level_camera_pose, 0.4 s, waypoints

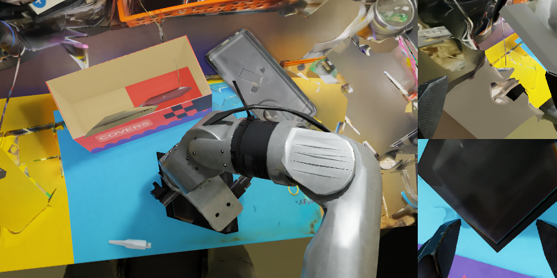R 34 834 94, -4 100 5, -73 0 -68, 68. L -348 592 26, 40 59 70, 88 -4 -47, 82. Camera 846, 9 98 17, 100 -9 0
R508708274496600505427500432068 L413648257540559570588496453082

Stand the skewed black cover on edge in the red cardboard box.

R514709269496600503427499431069
